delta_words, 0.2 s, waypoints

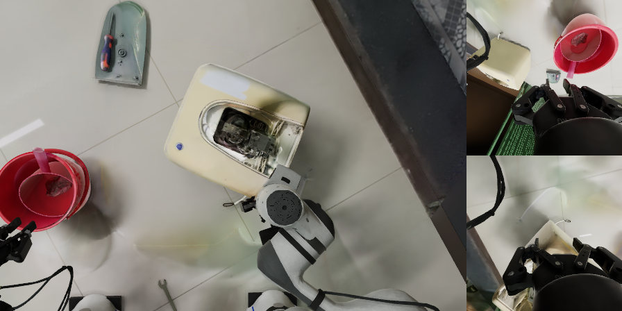R 162 1062 -82, 4 100 -2, -95 3 -31, 87. L -438 937 -136, 35 76 55, -94 29 19, 40. Camera 1336, 7 100 3, 100 -7 0

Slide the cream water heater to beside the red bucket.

R left 21 up 5 away 5 tipaway 1 cw 1 tipleft 2 close 1 L open 1
